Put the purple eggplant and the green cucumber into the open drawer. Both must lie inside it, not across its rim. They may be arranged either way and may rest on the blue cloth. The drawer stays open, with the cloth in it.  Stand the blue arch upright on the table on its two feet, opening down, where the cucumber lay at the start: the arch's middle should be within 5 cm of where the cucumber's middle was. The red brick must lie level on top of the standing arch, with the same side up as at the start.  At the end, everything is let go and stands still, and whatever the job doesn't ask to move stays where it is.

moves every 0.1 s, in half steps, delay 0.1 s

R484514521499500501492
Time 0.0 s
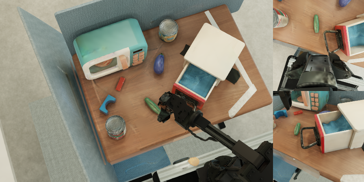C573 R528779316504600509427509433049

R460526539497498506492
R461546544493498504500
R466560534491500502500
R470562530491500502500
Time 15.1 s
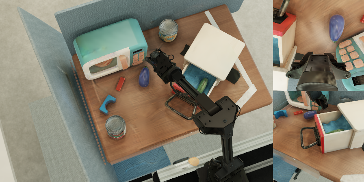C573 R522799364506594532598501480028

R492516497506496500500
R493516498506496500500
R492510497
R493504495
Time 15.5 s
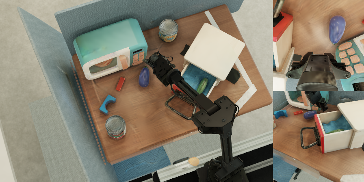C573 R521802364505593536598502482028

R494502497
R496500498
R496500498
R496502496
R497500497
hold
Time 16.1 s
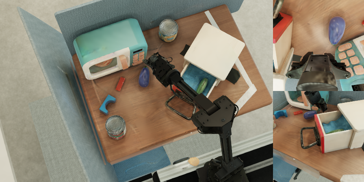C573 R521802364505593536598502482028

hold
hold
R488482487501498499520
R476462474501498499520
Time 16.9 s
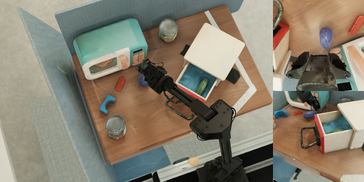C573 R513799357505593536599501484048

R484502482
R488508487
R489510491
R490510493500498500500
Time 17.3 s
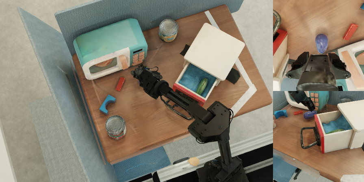C573 R510800354505593537599501485048

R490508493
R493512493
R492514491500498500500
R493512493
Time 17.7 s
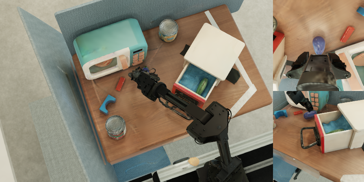C573 R508801353504593538599502486048

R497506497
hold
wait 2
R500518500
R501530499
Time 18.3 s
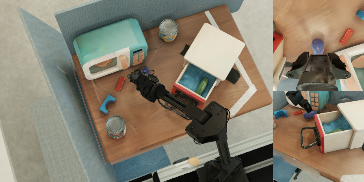C573 R508802352504592538599502486048

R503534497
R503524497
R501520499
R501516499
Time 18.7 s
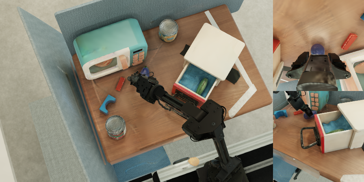C573 R508808352504593538599502486048

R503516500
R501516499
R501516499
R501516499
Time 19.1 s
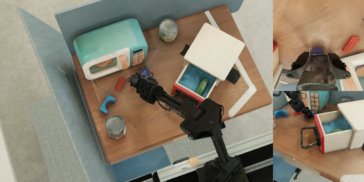C573 R508811352504592538599502486048

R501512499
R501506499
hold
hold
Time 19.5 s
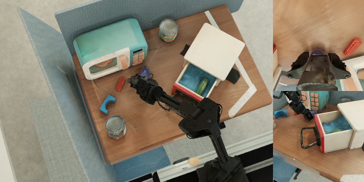C573 R508812352504593538599501486048

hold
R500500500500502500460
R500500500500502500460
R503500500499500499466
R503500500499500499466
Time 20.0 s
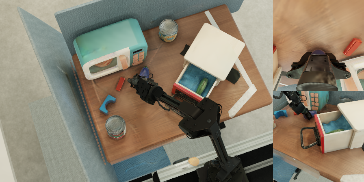C573 R508812352504593538599502486034

R500500500500500500467
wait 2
R508464503494504503490
R517426504490510504490
R537412496486514505490
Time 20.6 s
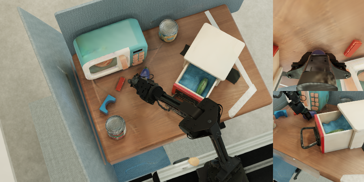C573 R509811350506594533599499485034

R553410492483514508490
R568420489483516508490
R577428486484516509490
R574442486486514508490
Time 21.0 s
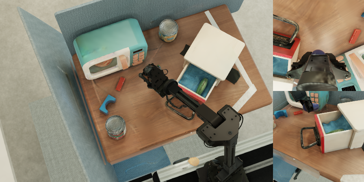C573 R519795347505598519597500477034

R570450490488514508490
R561462490490512507490
R560470488490510507490
R560478488488510505490
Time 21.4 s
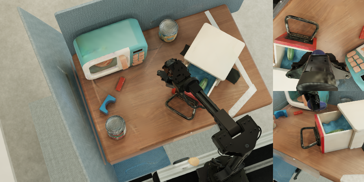C573 R531788344502600509596500471034

R554480491490510504490
R543484493496508504490
R533496497497508503490
R524504500496506504490
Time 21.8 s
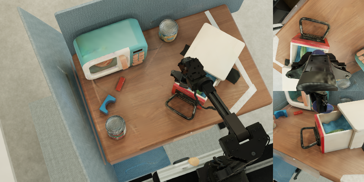C573 R541786342501600502594500466034

R521506502496504504490
R518506502
R517506501499504501490
R514506501497504503490
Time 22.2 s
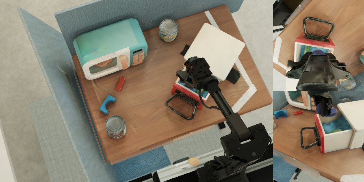C573 R544787342500600500593500464034

R515504502
R515506502499504501490
R510504502
R504502502
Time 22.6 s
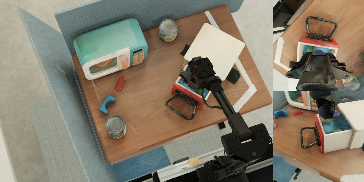C573 R547788342500600498593500463034

hold
hold
hold
hold
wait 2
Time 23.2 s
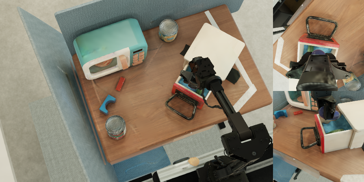C573 R547788342499600498593500463034

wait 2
R501504504
R503510506
R503514506503500500490
R501514507
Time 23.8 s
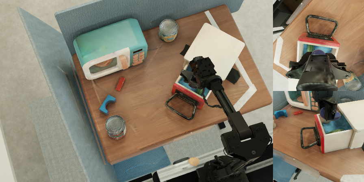C573 R547789343499600499593501463034

R503514506501500499490
R503514506
R503514506503500497490
R504514507
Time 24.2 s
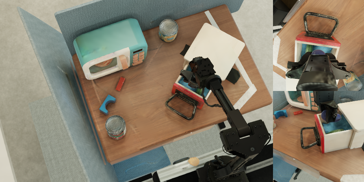C573 R547792344498600501593502462034

R503514506
R504514507
R505514506
R505514506
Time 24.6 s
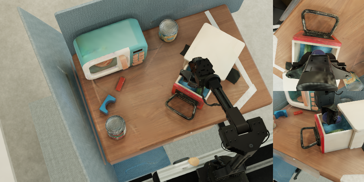C573 R547794345498600501592502462034

R503514506
R504514504
R504508504
R504504502
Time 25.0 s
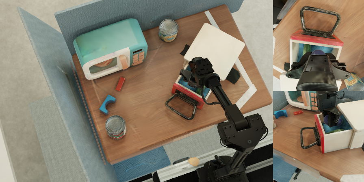C573 R548797346498600501592502462034

hold
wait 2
R501500501501498499514
R501500501501498499508
R501500501501500499505
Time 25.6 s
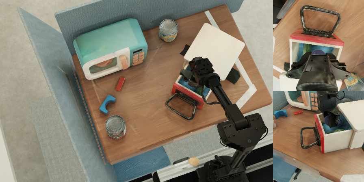C573 R548797347499600501593502462039

hold
hold
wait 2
R481468488498504504500
R466436477498508510500
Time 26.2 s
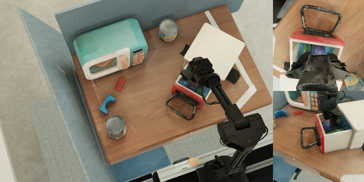C573 R548797346499600501593501462041

R446440477498512513500
R427454483498510513500
R430470483495506510500
R428484484494506511500
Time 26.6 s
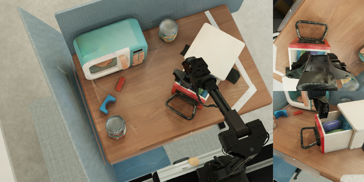C573 R539789342494600498589505454041

R423496484491508511500
R427502483490508509500
R427510486488506508500
R424510488490508509500
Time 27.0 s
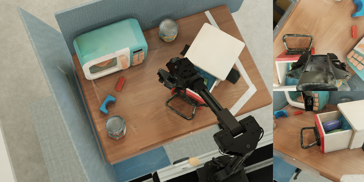C573 R526788340486599495585509448041

R426510487493508510500
R426512487491508508500
R423516487488508508500
R427516486488506508500
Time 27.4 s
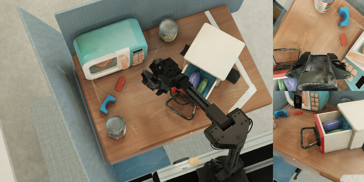C573 R512790339481598489580509441041

R430520483487506507500
R427524483484506506500
R434522482484504504500
R437526482484504504500
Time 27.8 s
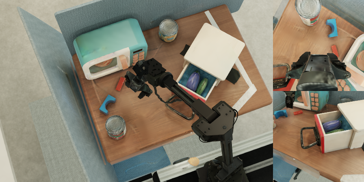C573 R499794337475595483576508436041

R436524483484506504500
R443522485487504504500
R457518486491502502500
R468516489493502501500
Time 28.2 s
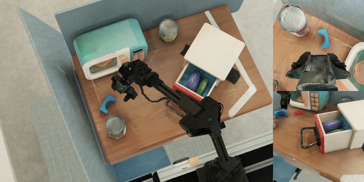C573 R489799336472593476573505432041

R473514492493502504500
R478514493494504503500
R479512492
R479508492496502501500
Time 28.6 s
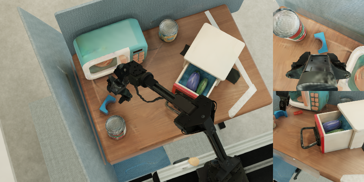C573 R485802335472592474572502431041

R479506495
R482508495496502504500
R480508494496502504500
R485506495
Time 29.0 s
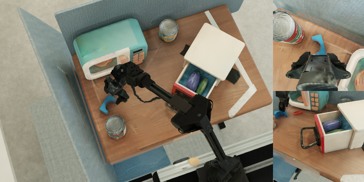C573 R482804335471591472571502430041

R487500495
R490498495
R490496495
R492496494
R492496494
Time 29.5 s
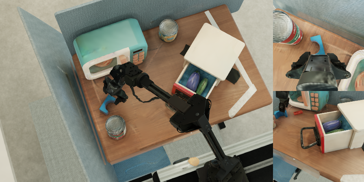C573 R482805335470591472571502430041

R494498497
R496498498
hold
hold
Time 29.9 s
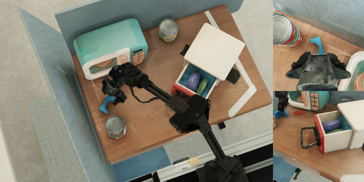C573 R481804334469591472571502430041

hold
R501514499499500499508
R503524497499498499508
R504526496
R504520496
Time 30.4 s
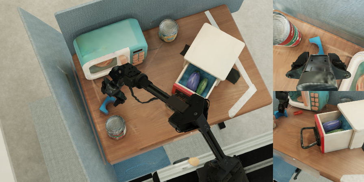C573 R480807334469591472570501429048

R503518497
R503520497
R503520497
R503518497
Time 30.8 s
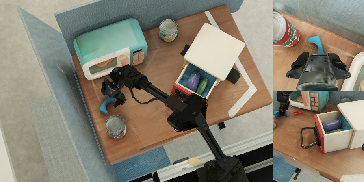C573 R480810334469591472570502429048

R503516497
R503510497
R504506496
R503502497
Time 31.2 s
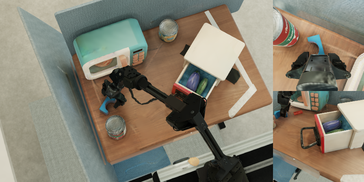C573 R480812334469591472570501429048

R503502497
R503502497
hold
hold
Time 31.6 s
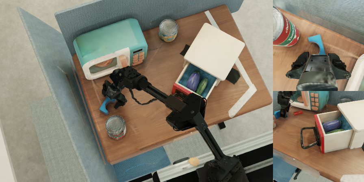C573 R481812334470591471570501429048

hold
hold
R500500500499500499460
R499500501500500500460
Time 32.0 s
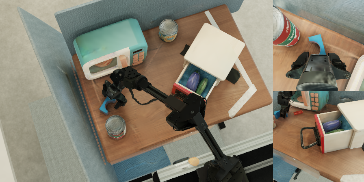C573 R481812334470591471571501429041

R500500500500500500467
R500500500499500499472
R499500501500500500471
R500502500500500500471
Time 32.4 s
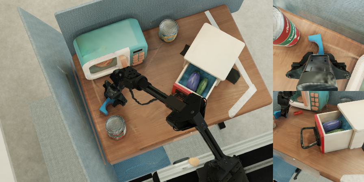C573 R481812334470591471571501429030

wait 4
R500460500506500497490
R501420501512498495490
R506412497522496488490
R506414500532498487490
R509418495532496487490
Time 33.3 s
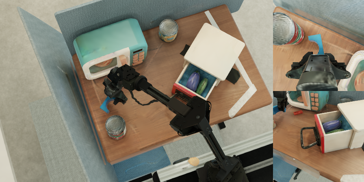C573 R482802334478595480571502430030

R512420492532496487490
R516420491532496487490
R523422490532496487490
R529426484532498487490
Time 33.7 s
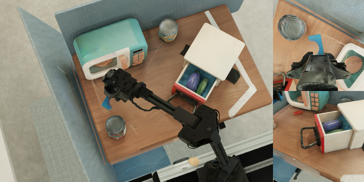C573 R485787333489599501574509433030

R533428483532498487490
R540434479532496487490
R545438478532496487490
R552446474533496486490
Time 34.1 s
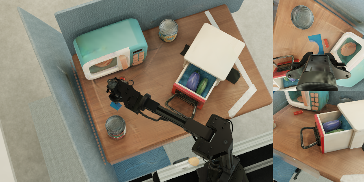C573 R493775330501597524576515437030

R556454473532498487490
R561466468530498486490
R565478470532496487490
R559500470530494488490
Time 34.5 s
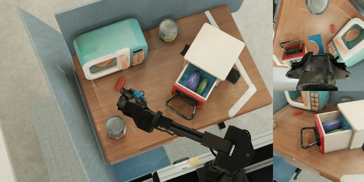C573 R505768325512589545579519442030

R553512472532494490490
R545530475532494490490
R541542476532494487490
R530554483528494483490
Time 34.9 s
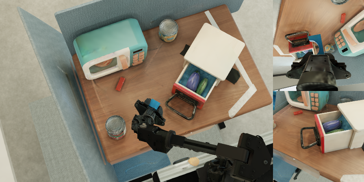C573 R516773320520574564582523448029

R523560487525494483490
R512544492516496488490
R512548495520496484490
R514556498530498483490
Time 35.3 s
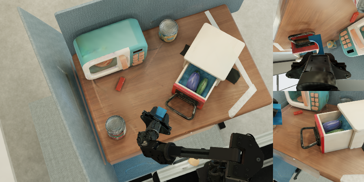C573 R520783317524560576585524454029

R514564495525498480490
R507554496519498482490
R504544499515498486490
R503532500510496491490
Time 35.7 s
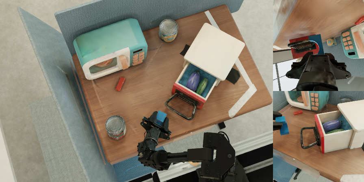C573 R521794317528545585588524458029

R501526501504498496490
R499522501
R497518500
R496514501
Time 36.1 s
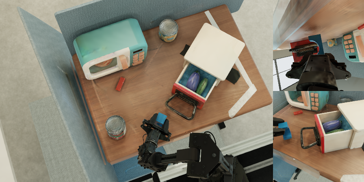C573 R522799317530541586588522459029

R496514501500498503490
R496516501
R494514500
R496510501
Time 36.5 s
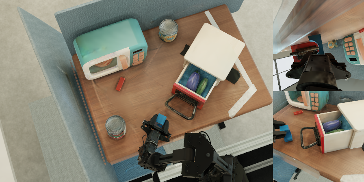C573 R522802317530541586589522459030

R494504500
R494502500
R496500501
R496500501
R496500501
R496500501
hold
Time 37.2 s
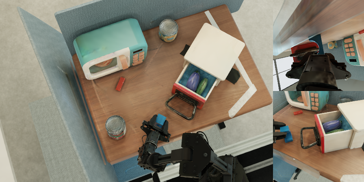C573 R522803317529541586589522459030

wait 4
R500502500499498501520
R500500500499498501520
R501500499500500500516
hold
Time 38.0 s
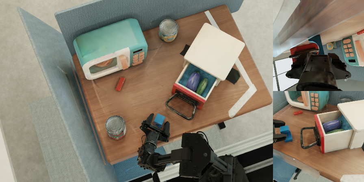C573 R521803317528542586589523460047

hold
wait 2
R514470506500508497500
R529442514500514497500
R521450514497526503500
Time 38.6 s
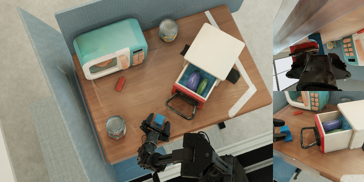C573 R521800317529541586589522460048

R512470510493538507500
R507484507493540504500
R510488507493538501500
R510490507491540502500
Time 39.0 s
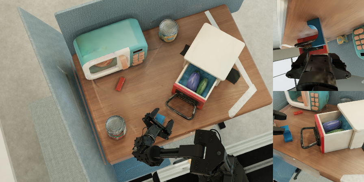C573 R524794318548545575576521439048

R510486507491540502500
R510486507491540502500
R510488507493540501500
R508488506492540500500
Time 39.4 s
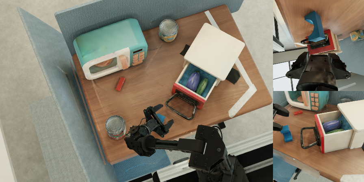C573 R526791318565550558556520420048

R507488505490538501500
R501490504491540502500
R496492501493540504500
R492500500493540501500
